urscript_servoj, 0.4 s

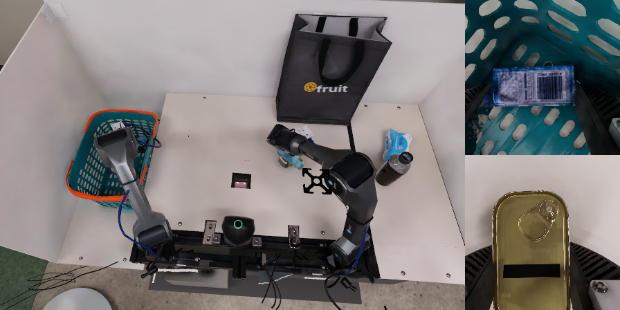R joints 37 110 -71 -30 58 111, 342 -143 172, 28 -31 -91, -81 -58 -6, 54. L joints 26 134 -72 55 11 -59, 411 541 25, 32 35 -88, 58 -81 -11, 79. Camera -197 44 1093, 50 3 -87, 6 -100 0
servoj([0.6501, 1.9161, -1.2374, -0.5229, 1.0164, 1.9402]) # right
rq_move(112) # right
servoj([0.4470, 2.3311, -1.2588, 0.9555, 0.1920, -1.0339]) # left
rq_move(45) # left

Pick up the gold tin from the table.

servoj([0.6462, 1.8922, -1.2885, -0.5019, 1.0816, 1.9042]) # right
rq_move(222) # right
servoj([0.4510, 2.2615, -1.2348, 0.7763, 0.2294, -0.8519]) # left
rq_move(155) # left
